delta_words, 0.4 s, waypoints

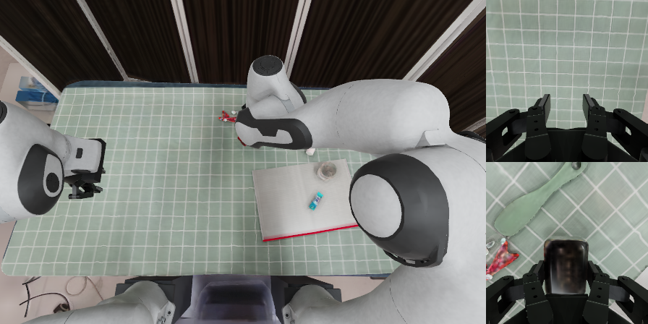R 68 817 406, 0 100 -1, 69 -1 -72, 50. L -364 664 182, 0 100 0, 3 0 -100, 41. Camera 878, 2 94 33, 100 -2 0

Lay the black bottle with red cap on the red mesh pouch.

R right 82 up 3 near 139 tipaway 0 close 40 L right 0 tipaway 0 open 1
